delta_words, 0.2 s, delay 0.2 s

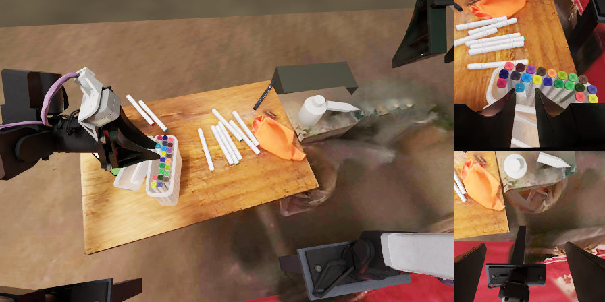R 304 234 273, -9 86 50, 99 0 17, 87. L -124 424 198, 96 25 11, 15 -12 -98, 21. Camera 549, 4 91 42, 100 -5 0

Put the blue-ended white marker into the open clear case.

R right 0 tipaway 0 L up 7 tipaway 1 open 1
